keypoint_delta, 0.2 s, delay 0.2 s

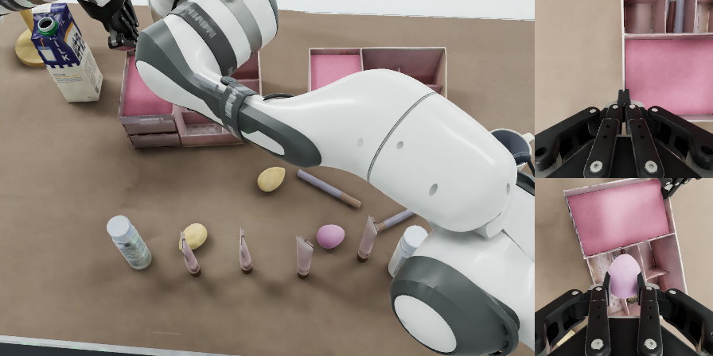R -170 671 615, -20 94 28, 21 -24 95, 30. L -281 749 737, 26 97 1, 3 0 -100, 3. Camera 863, -3 86 50, 100 4 0

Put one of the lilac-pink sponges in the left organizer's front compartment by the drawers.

R513564499503495513490512457 L500500500500500504500500495
